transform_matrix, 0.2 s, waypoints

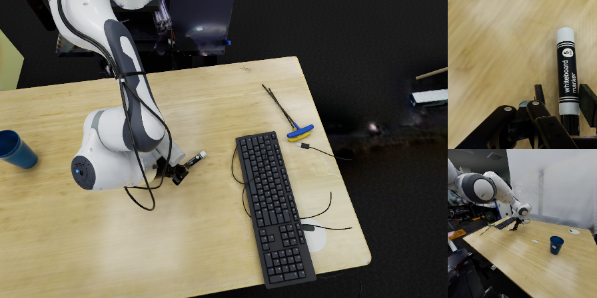R 637 198 26, -41 46 -79, 77 64 -2, 38. Camera 995 311 820, -45 1 -89, 2 100 1
matrix: -0.490 0.771 -0.406 0.637 0.618 0.636 0.463 0.198 0.615 -0.023 -0.788 0.026; gripper: 0.038

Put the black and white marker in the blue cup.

matrix: -0.504 0.772 -0.389 0.645 0.613 0.636 0.468 0.201 0.608 -0.003 -0.794 0.023; gripper: 0.000
